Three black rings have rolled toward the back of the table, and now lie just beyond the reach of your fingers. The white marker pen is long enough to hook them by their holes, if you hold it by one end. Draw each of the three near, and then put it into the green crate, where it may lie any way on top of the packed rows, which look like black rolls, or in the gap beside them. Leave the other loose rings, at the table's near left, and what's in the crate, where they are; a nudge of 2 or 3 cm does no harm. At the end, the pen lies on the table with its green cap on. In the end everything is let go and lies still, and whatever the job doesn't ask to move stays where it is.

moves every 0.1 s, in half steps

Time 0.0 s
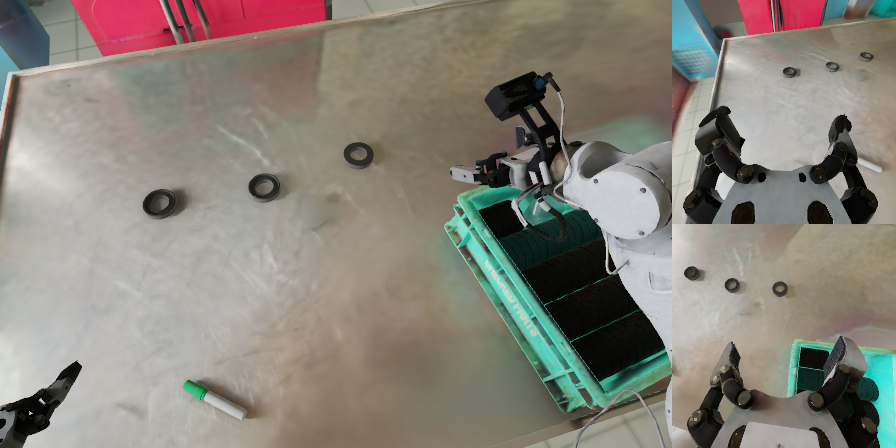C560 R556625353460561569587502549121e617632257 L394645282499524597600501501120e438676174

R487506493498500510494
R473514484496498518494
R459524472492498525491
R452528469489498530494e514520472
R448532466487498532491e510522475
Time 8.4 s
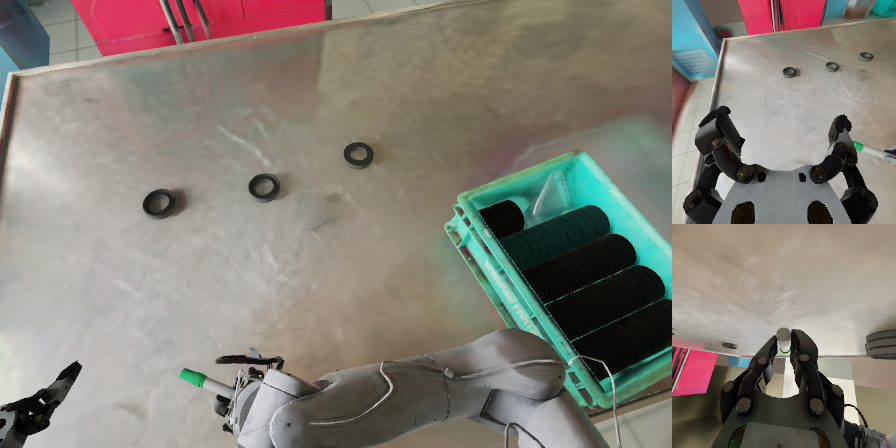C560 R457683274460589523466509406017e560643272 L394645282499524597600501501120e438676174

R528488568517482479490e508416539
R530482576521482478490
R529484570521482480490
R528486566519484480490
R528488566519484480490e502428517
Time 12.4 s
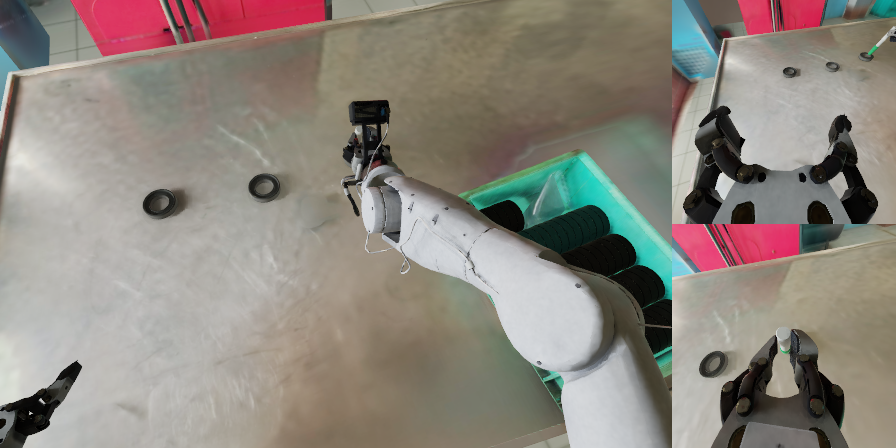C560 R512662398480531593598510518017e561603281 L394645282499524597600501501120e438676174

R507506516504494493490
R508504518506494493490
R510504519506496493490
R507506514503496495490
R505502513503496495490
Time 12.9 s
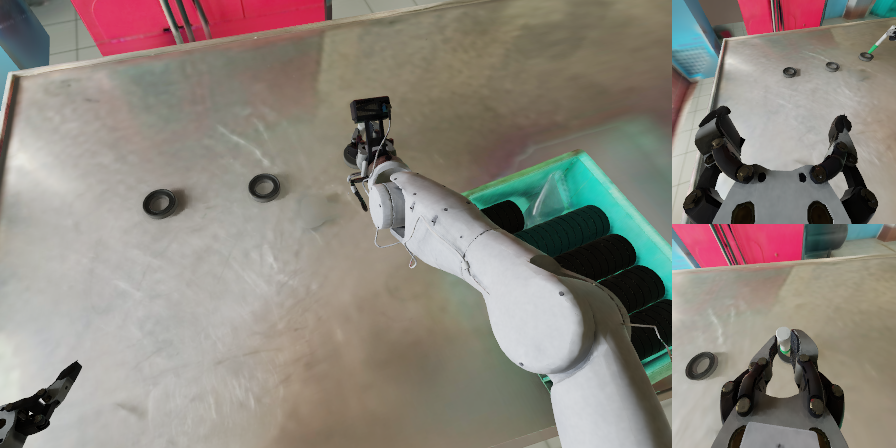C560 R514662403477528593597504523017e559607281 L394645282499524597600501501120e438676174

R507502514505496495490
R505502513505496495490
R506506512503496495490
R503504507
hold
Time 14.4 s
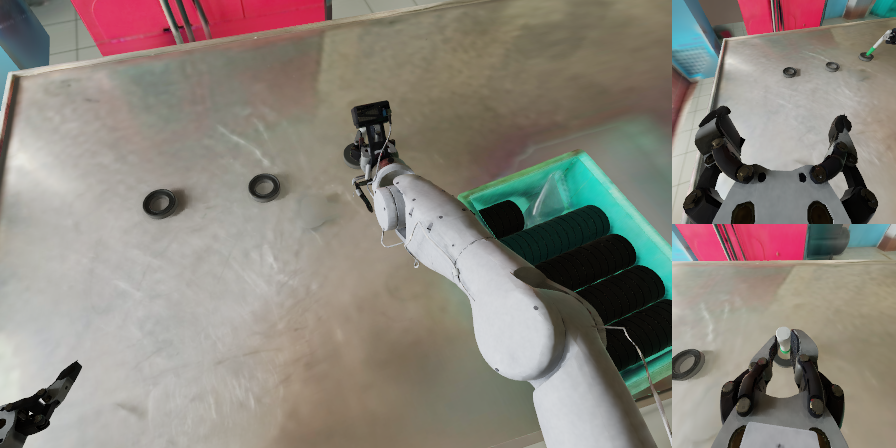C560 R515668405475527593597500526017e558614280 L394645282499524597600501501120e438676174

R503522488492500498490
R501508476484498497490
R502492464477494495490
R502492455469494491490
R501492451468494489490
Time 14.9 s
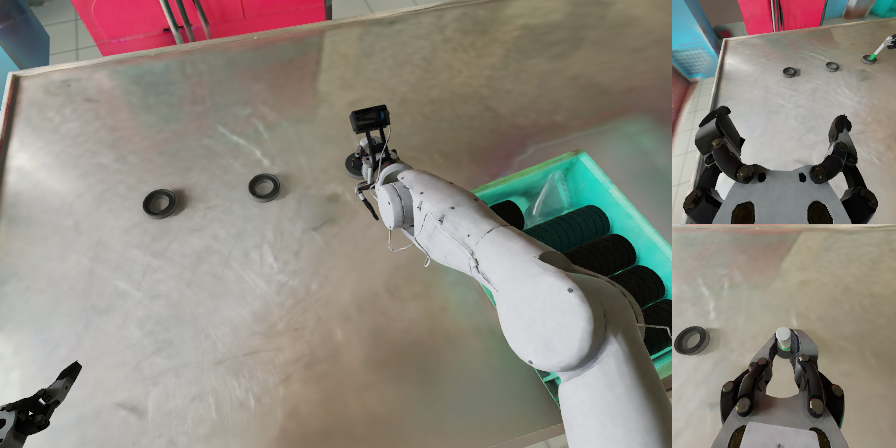C560 R515671397474546585596500530017e562603280 L394645282499524597600501501120e438676174

R499490451467492491490
R504490448479492493490e536446494
R504488444491494496490
R502496435494494501490
R500494436500494502490
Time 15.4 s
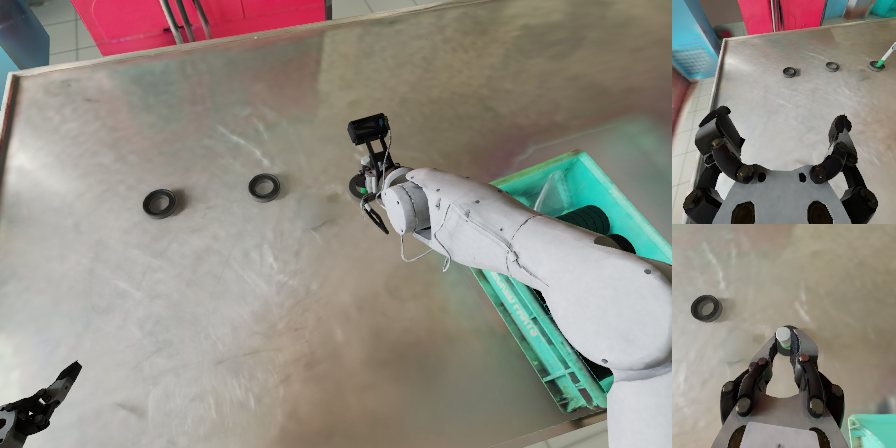C560 R516670382471559576593500536017e570590278 L394645282499524597600501501120e438676174

R506496438498494500490
R504498435496494499490
R506496436498494500490e546474486
R506496436e549480484
R500496461
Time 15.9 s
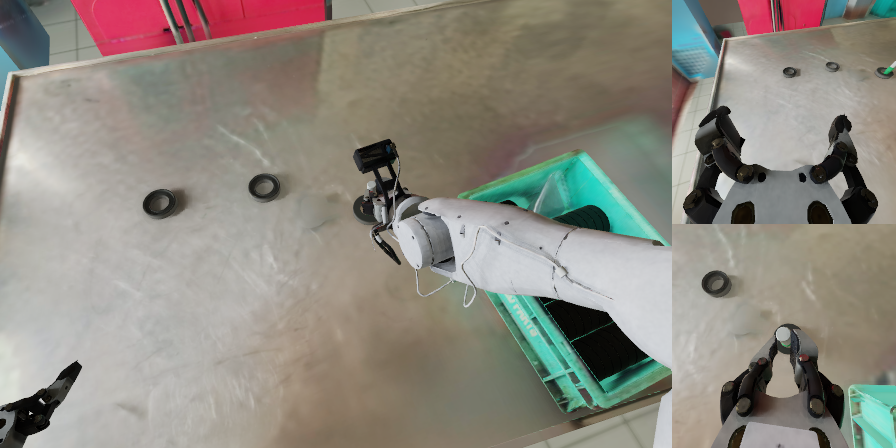C560 R518671367469560574592499539017e580583275 L394645282499524597600501501120e438676174

R496496470498496502490
R499494469496496499490
R501484478
R500472492
R500456500
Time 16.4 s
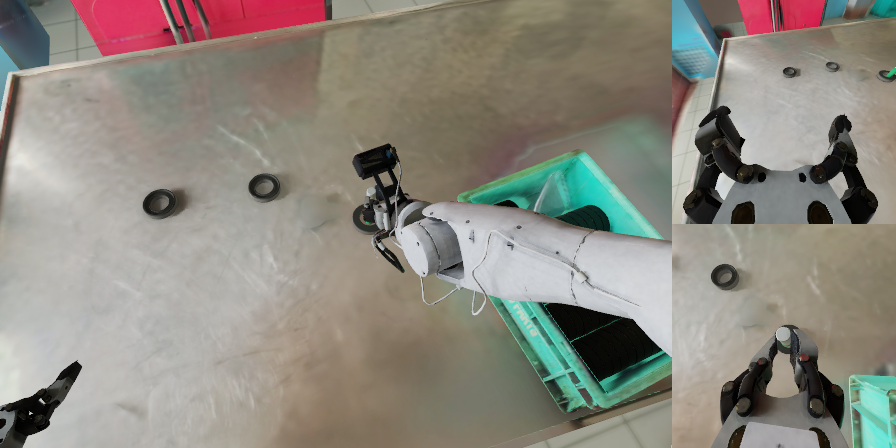C560 R518667362468562571591500541017e583580273 L394645282499524597600501501120e438676174

R500446500
R500460502
R500482502e513500497
Re510506500
hold
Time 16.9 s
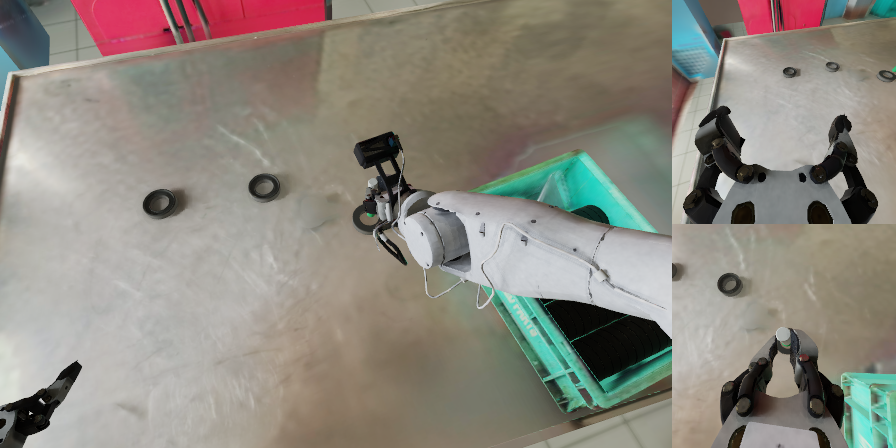C560 R518661363468562572591500541017e585577271 L394645282499524597600501501120e438676175

hold
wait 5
L508504512498500491491
L514506521498498481491
R488500497496502507490 L523508536496498470484
R474502496490502516490 L527512543495498466489
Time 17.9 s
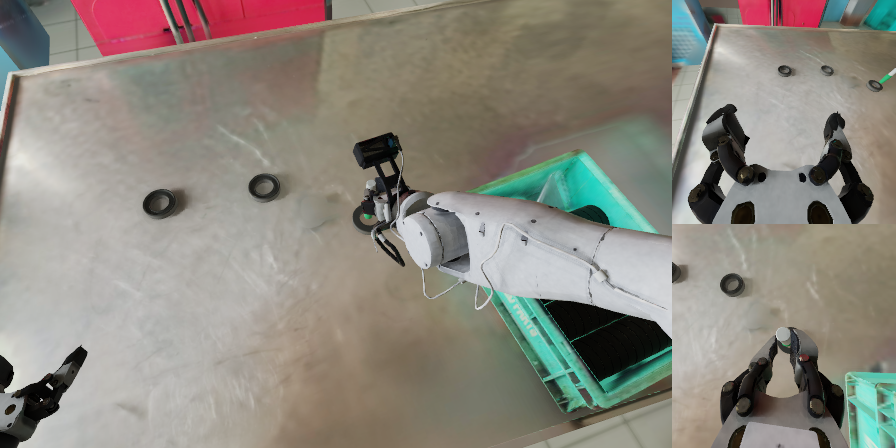C560 R516662362466562570591504540017e585578272 L397647287501527596599485503106e439676179

R460500497486504526490 L530510548496498464484
R453500498483508531490 L532512548494498462489
R449502497482508533490 L532510548496498462484e495496532
R449502497482508533490 L530510548496498464489e492496525
R449502497483508531490 L528514547493498466484
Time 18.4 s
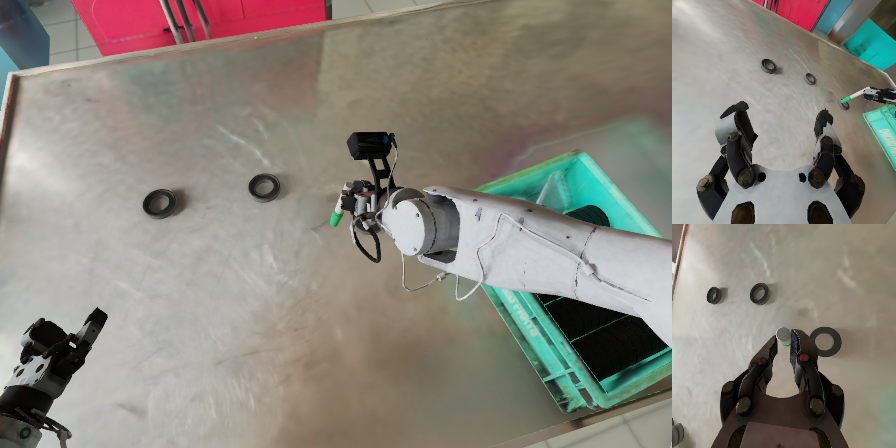C560 R504662360453561563588535531017e585585274 L404650299508531595588454508082e440675188

R448500496483508531490 L530512548494498464489
R448502496482506533490e503544513 L532512548496500462484
R449502497482506533490e503546513 L530510548496500462489e502492529
R452504495480508533490 L530512548494498464484e498492526
R448502495480508533490 L529514545493498466489
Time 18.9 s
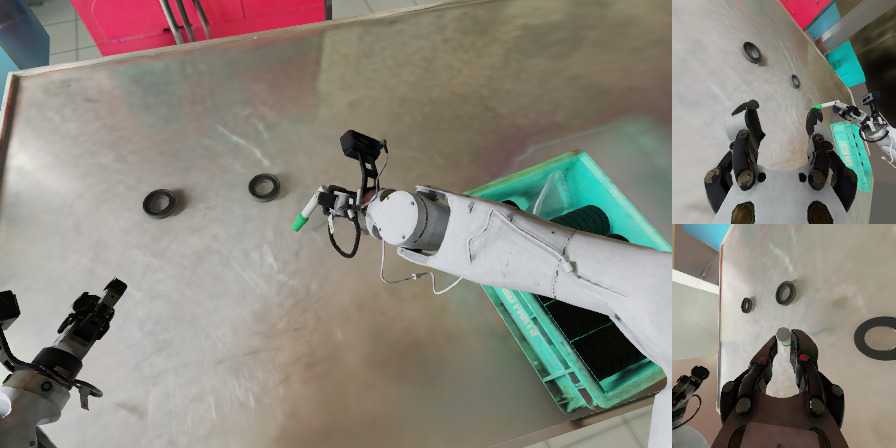C560 R490662359440556557575564517017e585594277 L411654310516532593568428513058e442673197

R448502496482508533490 L530512548494498464486
R448502496483508531490 L530510548494496462491
R449504497483508531490 L530508548496496462494
R448502496482508533490 L530510548496498462500e506490528
R449504497480508533490 L528512547494498462500e503488525
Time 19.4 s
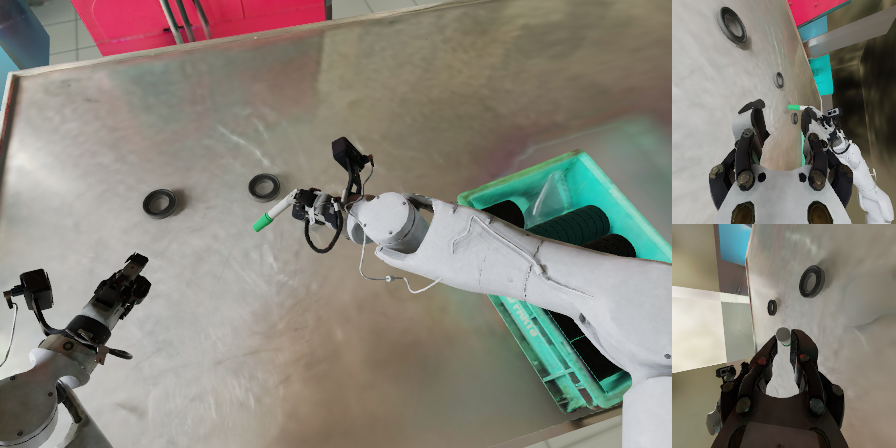C560 R477662357429545553554584500017e581603279 L419657322524529593539410518047e447670206

R450504495481508531490e484552507 L527516545493498466500
R448502495483508531490e483554504 L530512548494498464500
R448504495482508533490 L530512548494498462500
R470504497489504520490 L516504528497498479500
R476506499490504516490 L515506524498498481500e496494509
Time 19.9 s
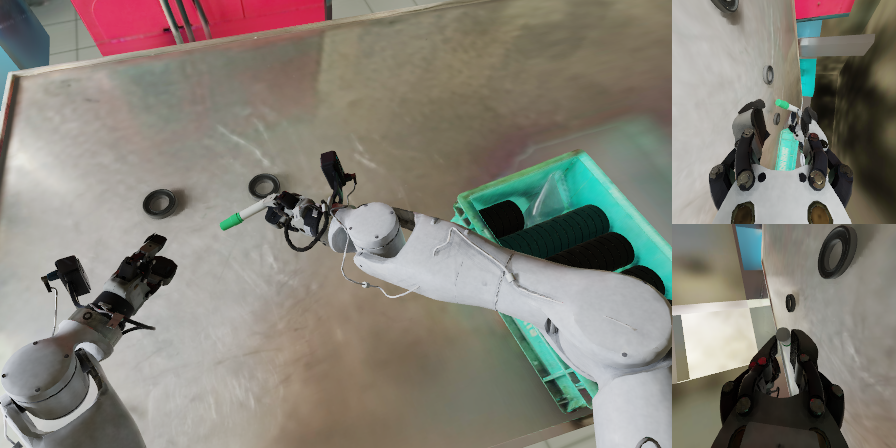C560 R466663356422535552532594485017e577614280 L425659332530526592513404523046e450667213

R469500501489506520490 L516506528497498477500e496494509
R466502496489504520490 L516512528495498478500
R482502498493502511490 L509502516499498487500
R486502499494502509490 L509502514498500489500
R484500500493502511490 L509504514498500489500e491498504
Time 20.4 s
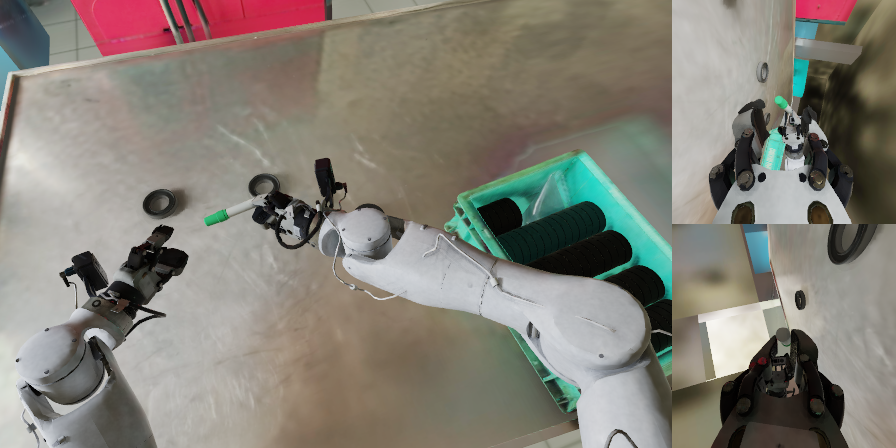C560 R460663356419528552519596477017e573618280 L428661337532524592498403525046e450665216

R482502498496502509490 L511502515499500487500e491498502
R486500499496502509490 L508508512498500491500
R486500499496502509490 L505506513498498491500
R487500501496502509490 L507502514498498489500
R486500499494502507490 L510502512498500489500
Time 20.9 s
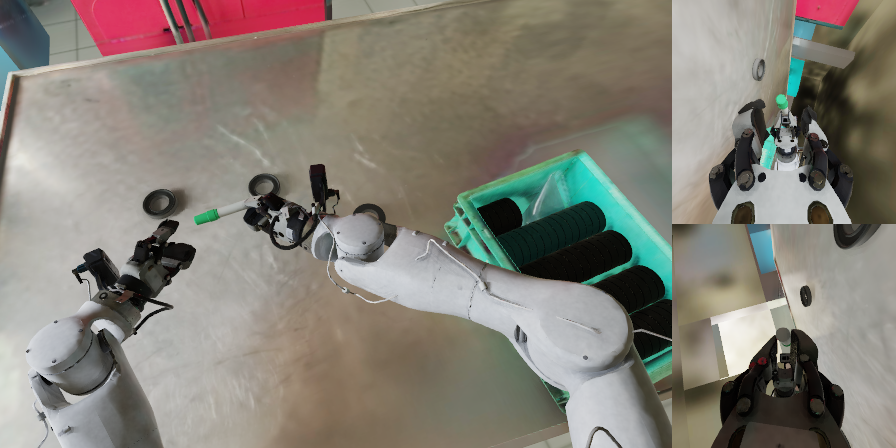C560 R457663355418524552511596473017e571621280 L430662340534522592490404527046e450664217

R492500500 L505500507e490500498
Le489504495
L498504500
L500504500
hold
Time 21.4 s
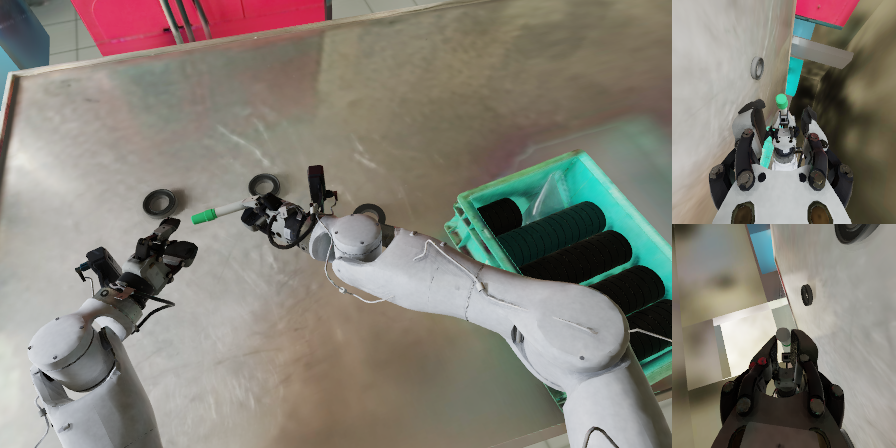C560 R456663355418524552510595472017e570622280 L430662341534522591488404527046e449664217

hold
hold
L508504512
L517508524
L524506532500500498500
L522504530
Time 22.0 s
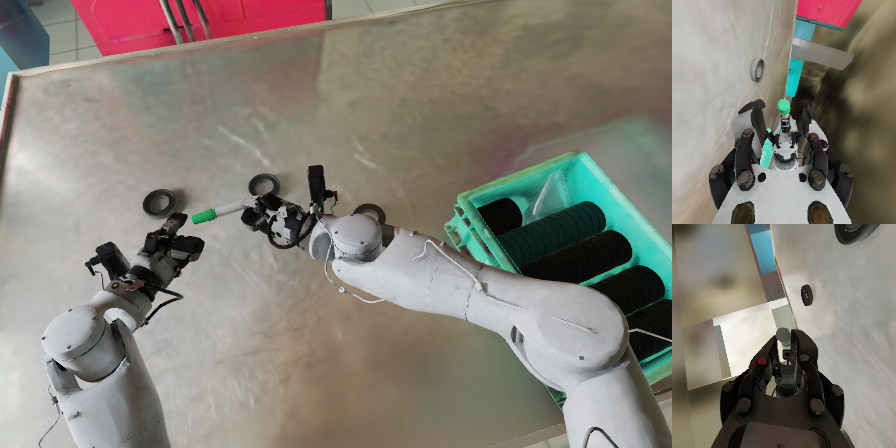C560 R456663355418524552510595472017e570622280 L432664345533522592487405528046e449663219

L517502524
L511500513e488500499
L510498510502500498488e486502497
L506506510500500502488
L510506512500500500492
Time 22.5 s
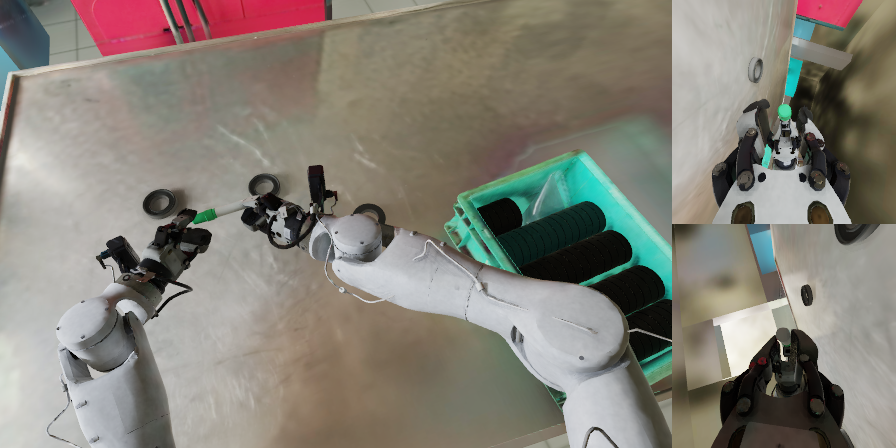C560 R456663355418524552510595472017e570622280 L435665349533521592487405527036e448662220

L509500514
L511500515
L510498512
L507496508500500498466e492500500
L505496503500500500466e490502498
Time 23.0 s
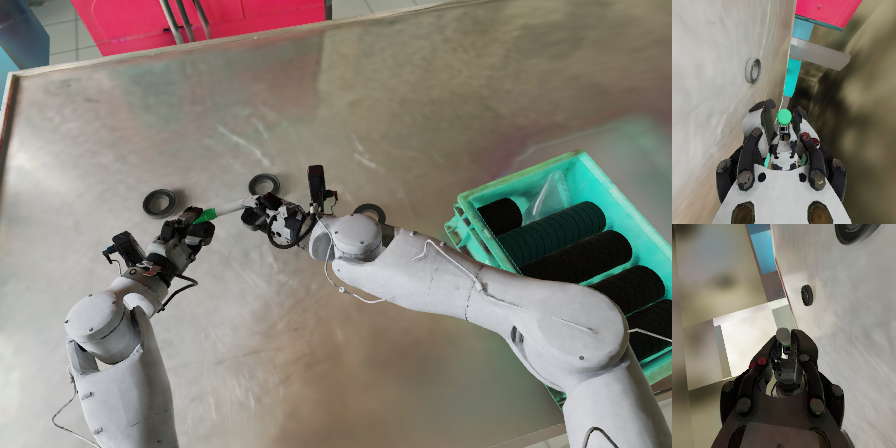C560 R456663355418524552510595472017e570622280 L436665351533521592486405527022e448661221

L500500500500500502480
L500502500500500500480
L500502500500500500480
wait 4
R500500500500500500526
R500500500500500500526
R500500500500500500521
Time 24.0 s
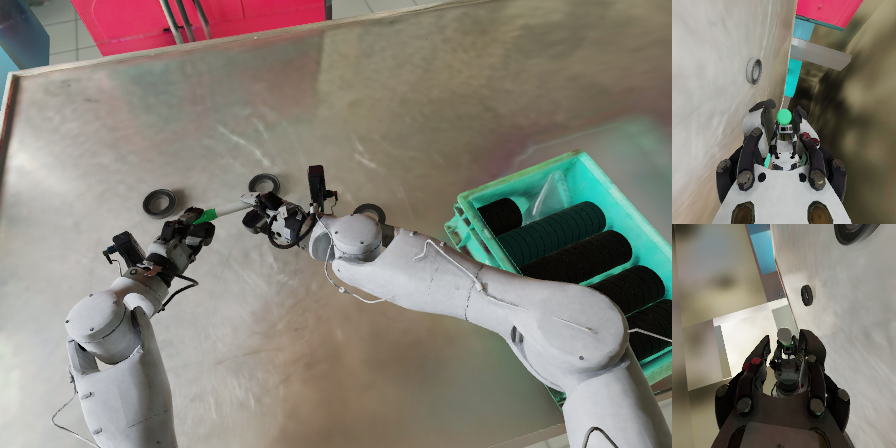C560 R456663355418524552510595472037e570622280 L436665351533521592486405527022e447661221

R500500500500500500505
hold
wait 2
R527500508 L474498490
R553500518 L447498482
R565506521505496485500 L466498496504500517490
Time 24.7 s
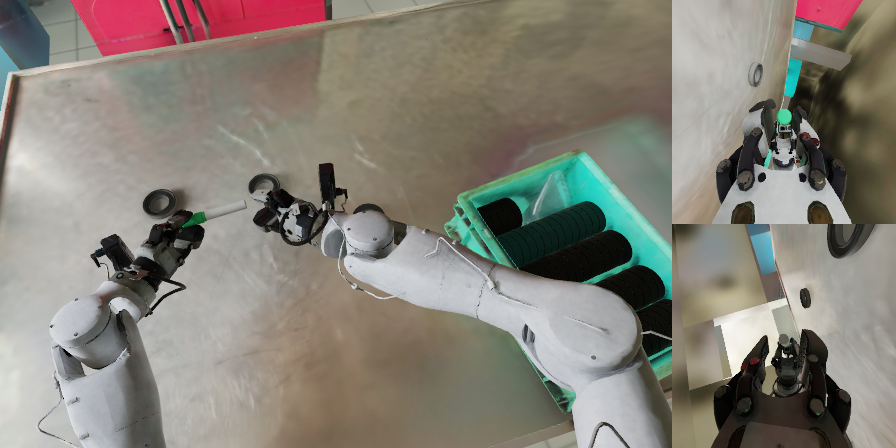C560 R462664357418526552512595472042e574621280 L431665350533521592489404526022e444661221

R555512510510490472500 L503500515507502532490
R548510505511488468500 L532498523508506537490
R550512505510488465500 L526496522508504539490
R552512505512488466508 L526496522508504539490
R552510505512488466508e521474499 L527496525508504539490
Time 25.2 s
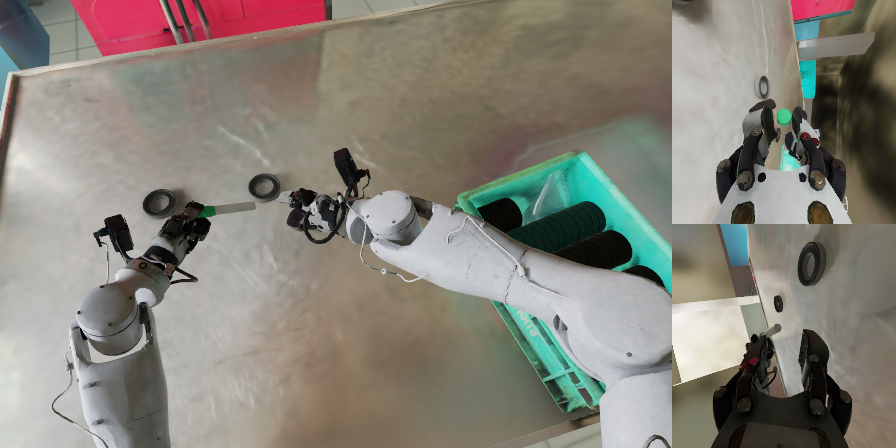C560 R476669358424546546544589484047e580612280 L435665355527525593523404519022e442660221

R550514505510490465522 L527498525508504539490
R548510505511490468518 L528496523508504539490
R548510505512488466528 L526496522508504537490
R552512505510488465519 L525496524508504537490
R550512505510488465527 L525498524508504539490
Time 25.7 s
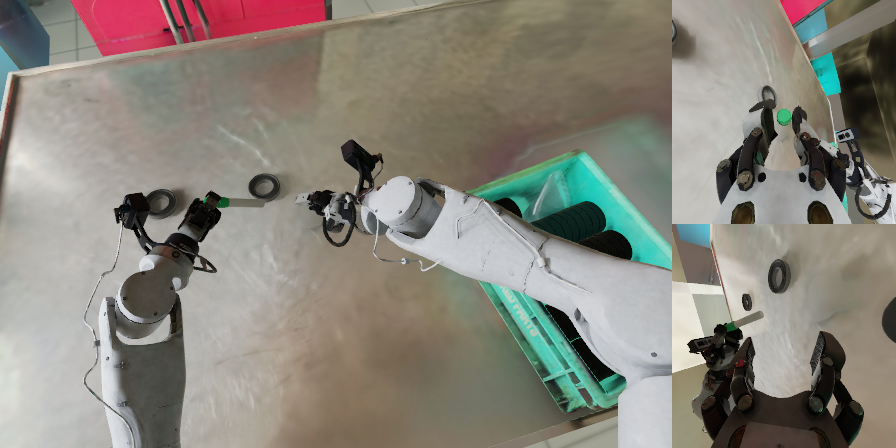C560 R489673359437564544570571498086e582605280 L441665361520527594555417512022e441658224

R550512507512488466519 L527496525508504539490
R548512505512488466521 L528496523508504539490
R549514503510488465512 L528496523508504539490
R549514503510486465506 L525498524508504539490
R550514505510488463500e498484498 L525498524508504539490
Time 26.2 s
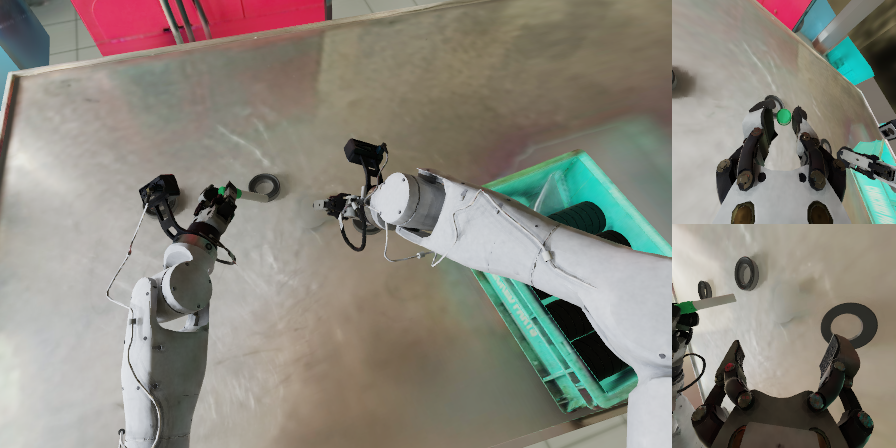C560 R502677360455577545589544512110e581598279 L447665367513526596581441505022e441655227

R550514505510488463500e498486498 L525498524508504539490
R545512502509488467500 L527496525508504539490
R549514503510488465500 L527496525506504538490
R547514502509488467500 L530496523507504534490
R529508500506492481500 L521496515505502522490
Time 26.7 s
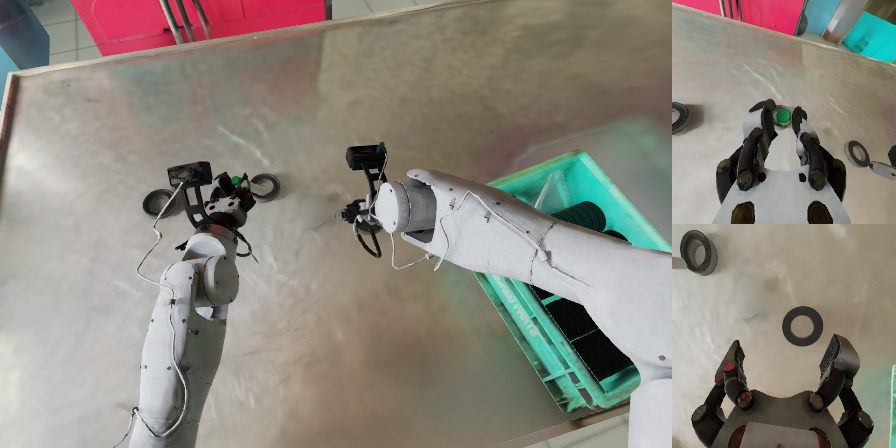C560 R514681361474584548596515525110e579595279 L453665372508523597595470499022e441650231

R524506501505494485500 L518498512504502517490
R524508501504494480500 L516496512504502519490
R525508499504494480500 L518496512504502519490
R518504500505494487500 L516496512503502515490
R514502501502498492500 L511496507502502509490
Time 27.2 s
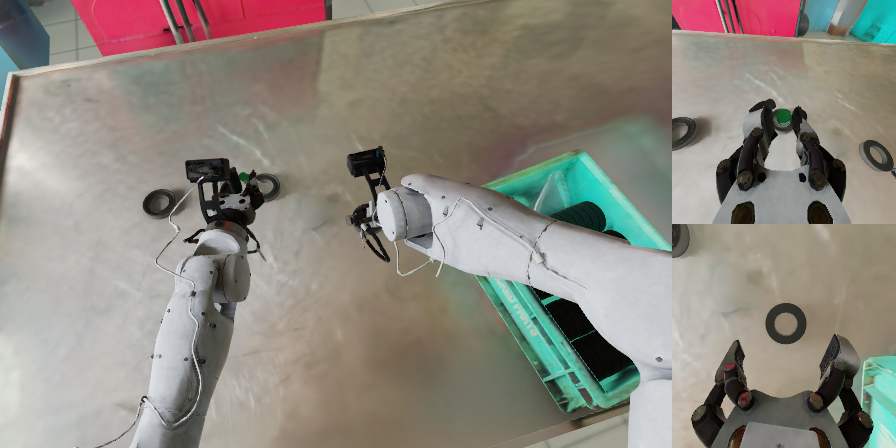C560 R520683361483585550595501530110e577593278 L455665375506521598599485497022e443647234

R504500501 L511494507502502511490
L512496509503502515490
L516496512505502515490
L516498512505500515490
L512498509503500515490
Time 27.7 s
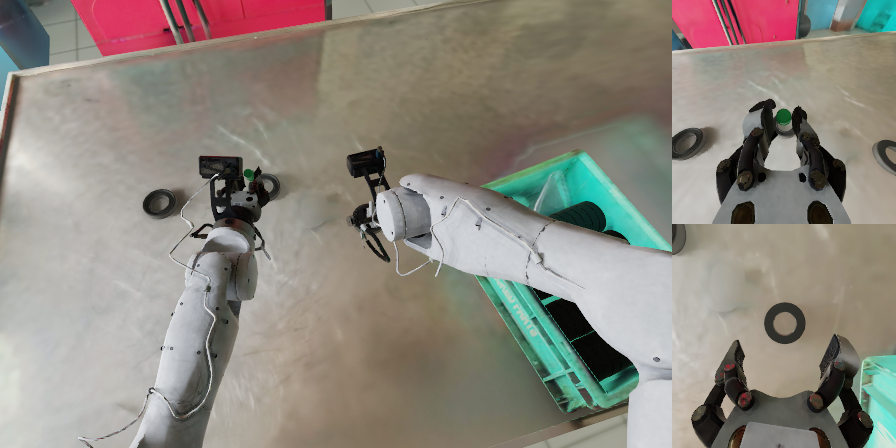C560 R520683362484585550595500530110e577592278 L457665377504519598600498496022e444645236

L511496505500502508490
L505496503
L504496501
L504496501
L504496501
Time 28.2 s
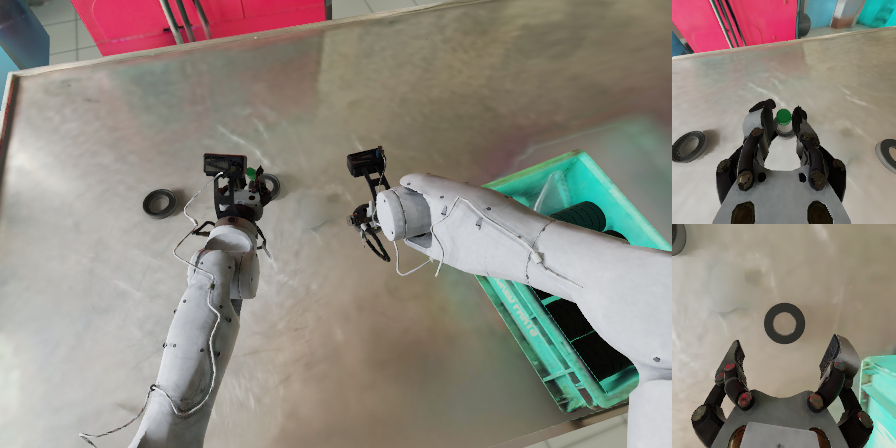C560 R520683362484585550596500530110e577593279 L458664377504519598600501496022e445644237

hold
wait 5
R496520507
R495540513
R493556515
R493560515
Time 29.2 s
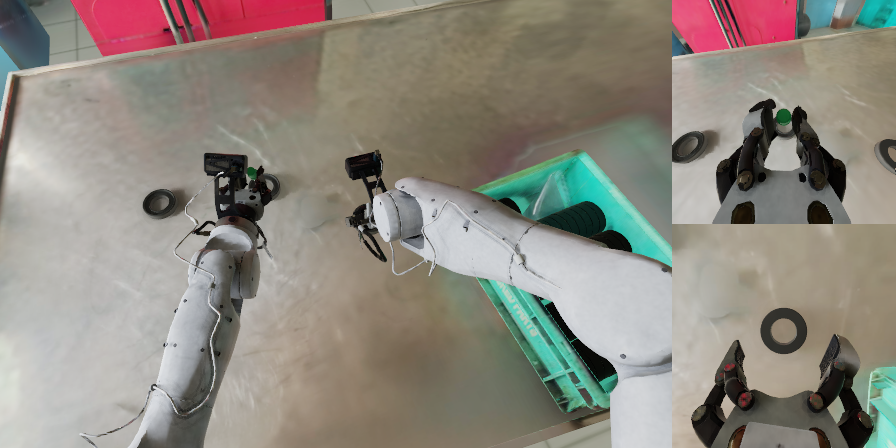C560 R519690365484585550596500529110e573597280 L458664377504519598600501496022e445644237

R493548513500498500486
R494538509500498500486
R497520505500500500460
R498510502500500500460
R498502500500500500460
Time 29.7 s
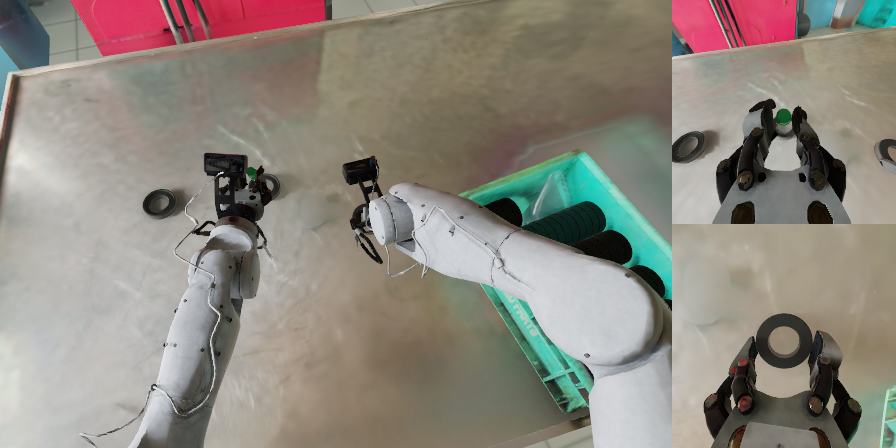C560 R518696366484585550595500530075e570602281 L458664377504519598600501496022e445644237

R500502498500500500460
R498502498500500500460
R498502498500498500460
R498484498
R498466498
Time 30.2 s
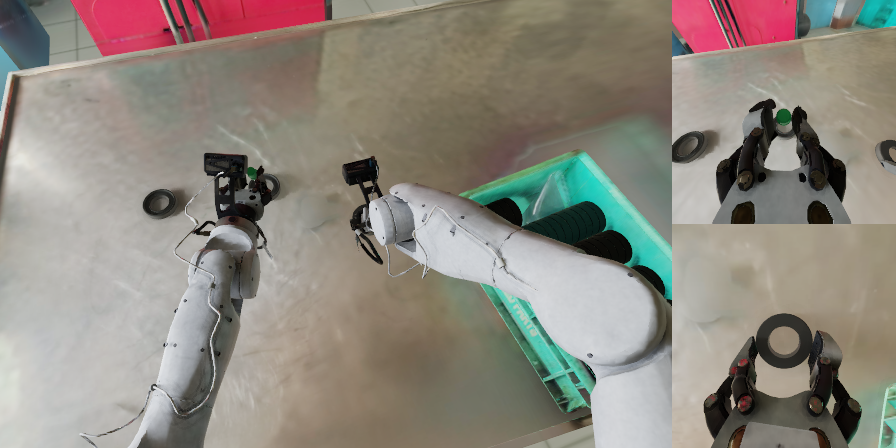C560 R518694366484585550595500530075e571601280 L458664377504519598600501496022e445644237

R511438498
R524422495e546458488
R518446500e537476492
R502478500
R497500497
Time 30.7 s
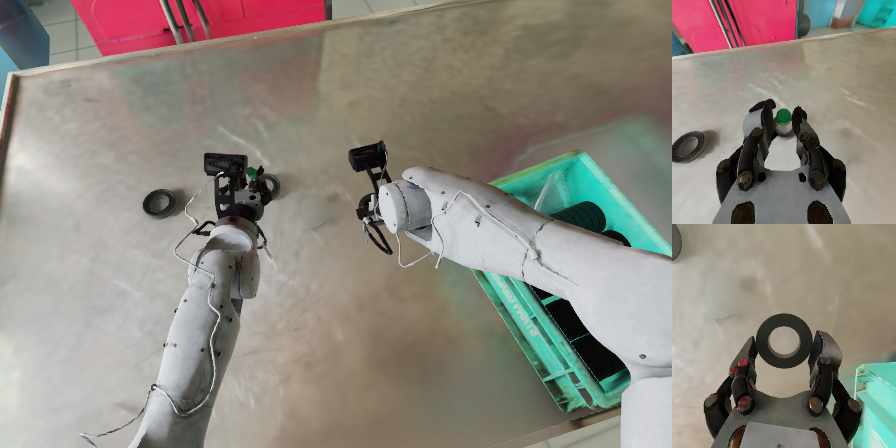C560 R521684365484585550595500530075e577595279 L458664377504519598600501496022e445644237

hold
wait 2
R517482496
R534464493
R549448492
R551444491502498500490
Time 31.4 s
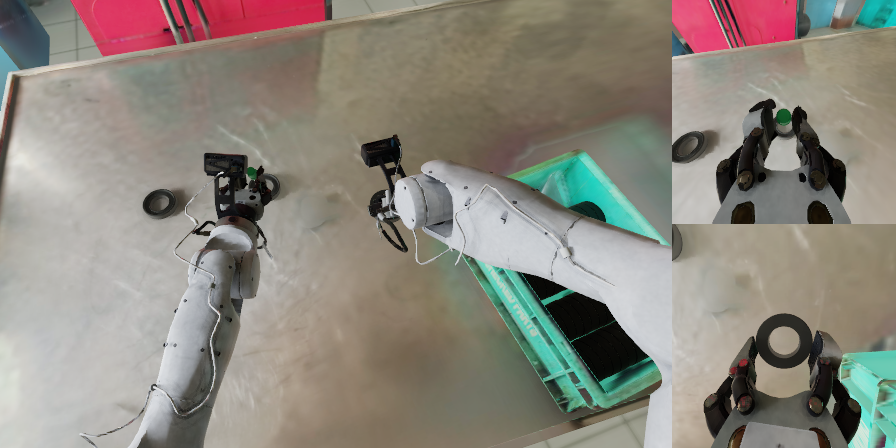C560 R528677363484585550595500531075e583591277 L458664377504519598600501496022e445644237

R547450490
R549452491
R552452487500498500490
R552454489
R552460489502496500490e553492473
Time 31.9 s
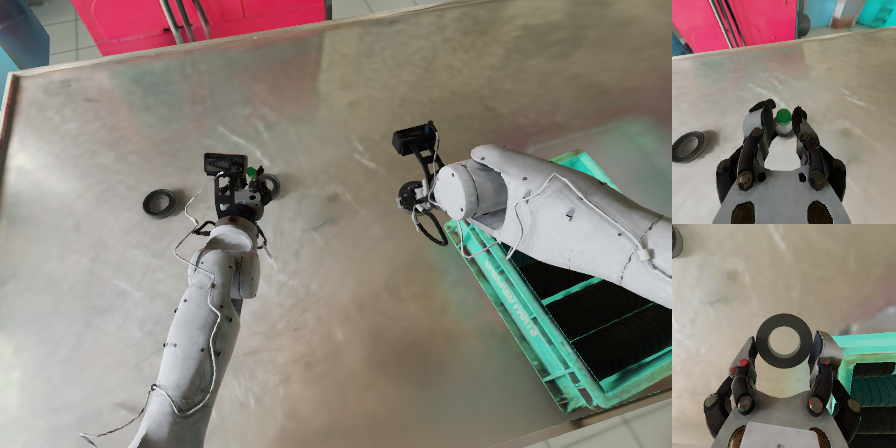C560 R541666361483585550595499532075e595584270 L458664377504519598600501496022e445644237

R554464487e556496471
R556470488
R556472488500498502490
R561482485 L500514500
R563486485500498500490 L502526500
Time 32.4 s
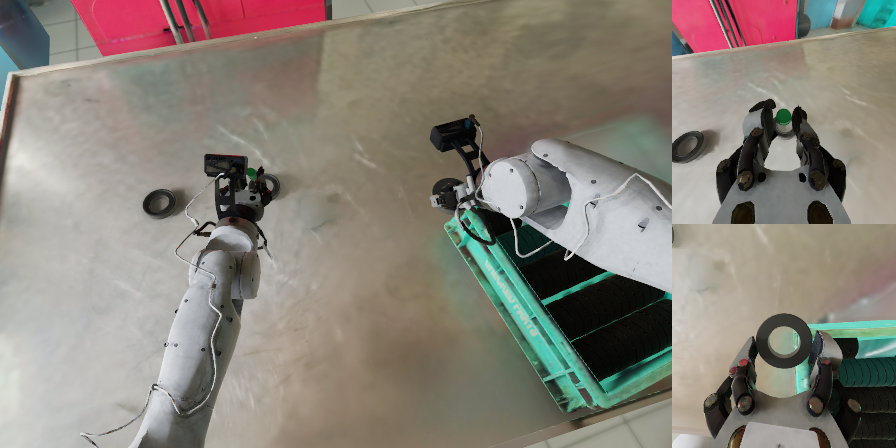C560 R556660357482585550594500534075e608584263 L458666377504519598600501496022e445644237

R563494485 L502534498
R563496485502498500490 L502532500502500498490
R561498485500496502490e546522467 L510518492496502499490
R561498485e544526467 L516506483487504501490
R562498487 L528490477479508501490
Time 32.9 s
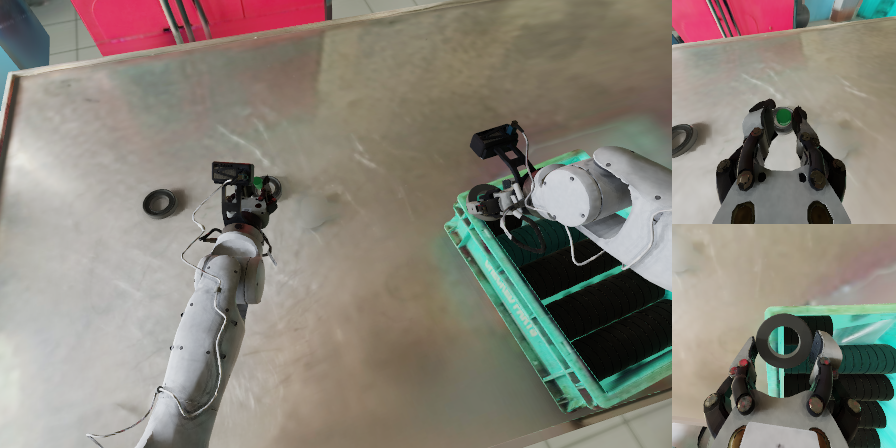C560 R572660354481585549593500537075e618588255 L461671375506526596600500494022e445645236

R560498487502498500490 L533492471471510502490
R558510486 L542488466470512504490
R556520486 L543492463472514504490e481494502
R544538487500498502490 L544494467472514504490e488484510
R533550491 L539494472472512508490
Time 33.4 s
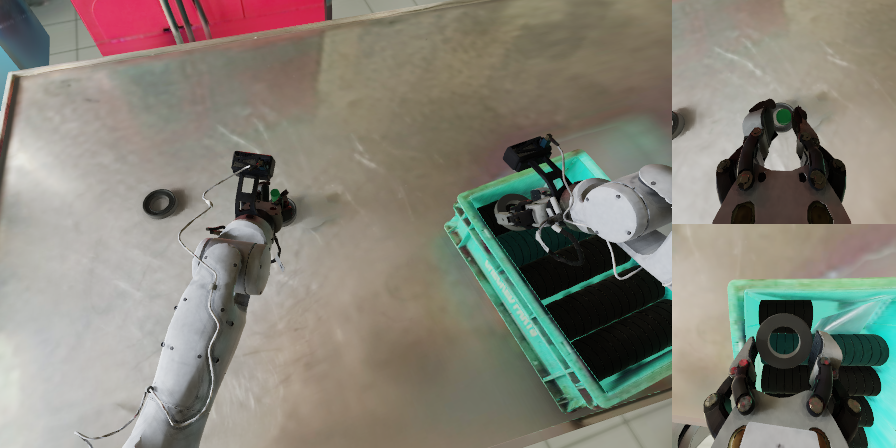C560 R585665351479585549592500539075e625593249 L472671366514552584599499484022e443644237

R520554494 L543494475472510508490
R511556496 L546494476472512506490
R503542497 L548496470476512505490
R503528497 L545496465480510506490
R500512500500500500517 L544498459489510504490
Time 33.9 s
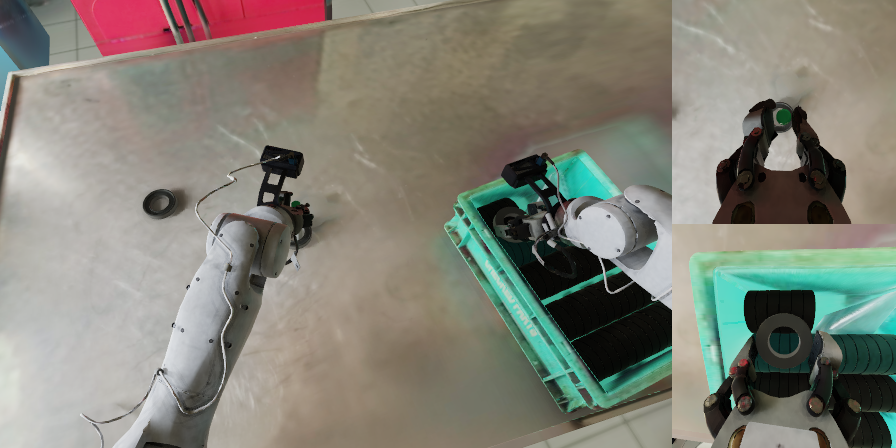C560 R587674350479585549592500538076e626596249 L483670358518570569597500475022e446638240

R500506500500500498517 L539494455500510502490
R500502500500500500514 L528502459500510502490
Re502510498 L522508466496508501490
R498482500 L512492482
R500462500 L503480495
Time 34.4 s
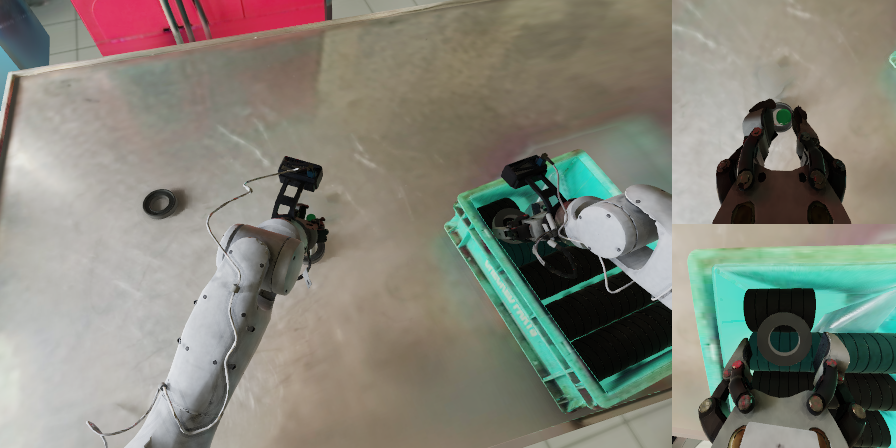C560 R587674350480585548592500538090e626597249 L489670350522572566595500469022e445642238

R499426504 L498460502
R497404503 L498446502
R497432505 L498462502
R497472503 L500486502
hold
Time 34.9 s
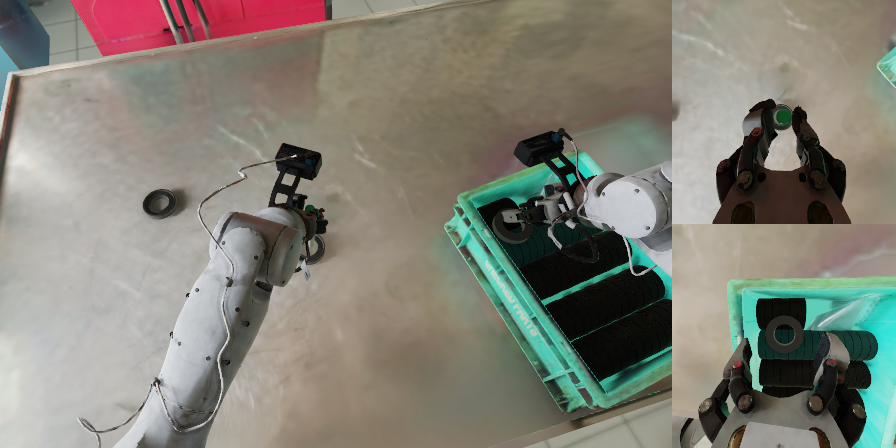C560 R587660350479585549592500538090e627594247 L489662350522571566595500469022e444639239

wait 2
R484496498 L481502504502496500490
R469490499500498498500 L465502509504494501490
R448488496500496500505 L444502512506490501490
R435490496500496500505 L433502516508488500490
R431494495500494500505 L429502517508486500490
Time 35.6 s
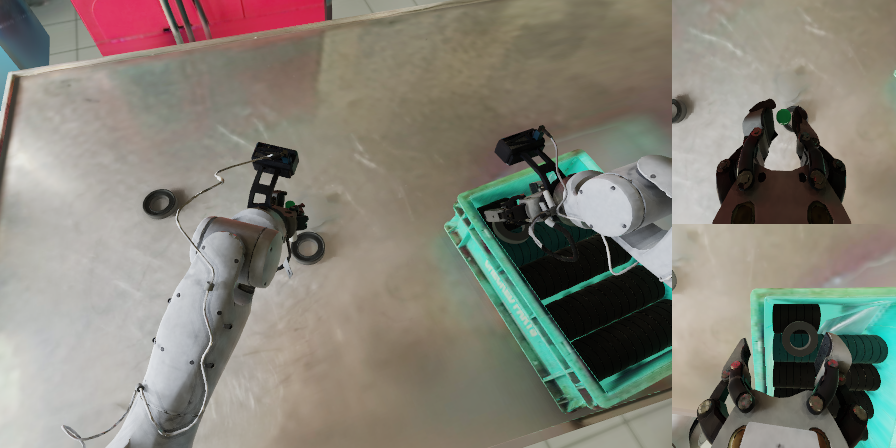C560 R577658350479585549592500539095e624591249 L478662353517568571597501476022e440641238

R430496495 L429504515508486500490
R431502495 L429502515508488500490
R430504495500496500500 L427504514508488500490
R431508495500494500505e478500526 L429502517508488500490
R431510495e475502527 L429504515508488500490
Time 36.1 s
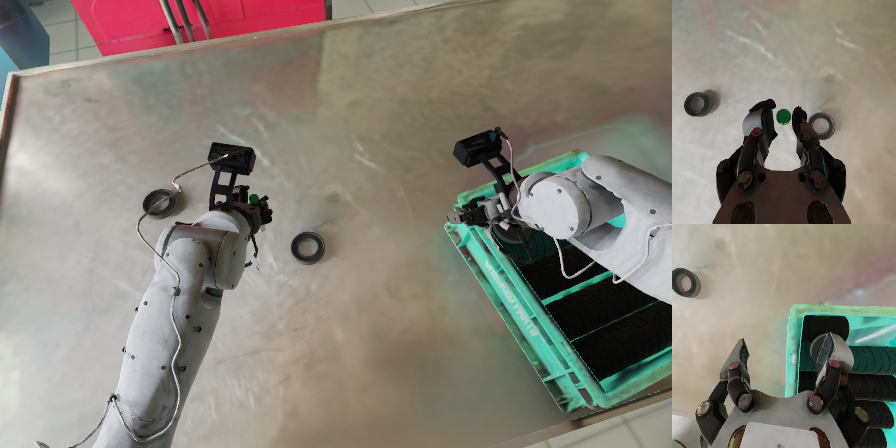C560 R560658349478585549591500542100e618588255 L461662357509562578599502486022e434643235

R432514493498496500505 L427504514508486500490
R430514493 L427506514508486500490
R431516495500496500500 L429506517508488500490
R431518495 L427506514508488502490
R432520493500496500500 L425506514508486502490
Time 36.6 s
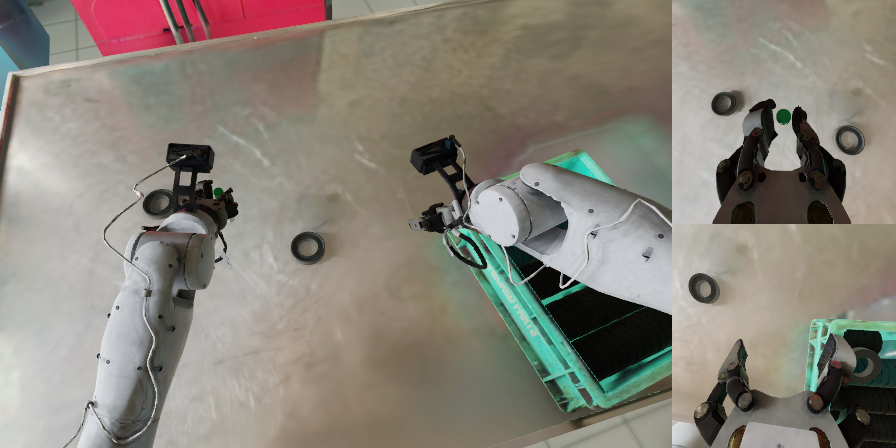C560 R544661348477585548590500543103e610587262 L443662362500556583600503498022e430644233

R432518493 L427504514508486500490
R434520493500496500506e467514529 L427506514506488499490
R433522495500496500506e465516529 L427506514506488499490
R435524496498496500505 L427502516508486500490
R435522496 L427500514508486500490
